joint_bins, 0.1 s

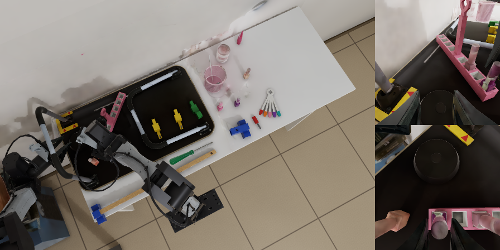R joints 26 102 66 -22 -12 -16, 379 -31 80, 39 41 -83, 71 -71 -1, 25. L joints -4 115 56 30 57 24, 441 74 99, 41 -87 -26, -91 -42 0, 36. Camera 15 -224 1249, 23 -12 -97, -45 -89 0

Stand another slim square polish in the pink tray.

126 122 128 122 127 127 61 128 128 128 128 128 128 95
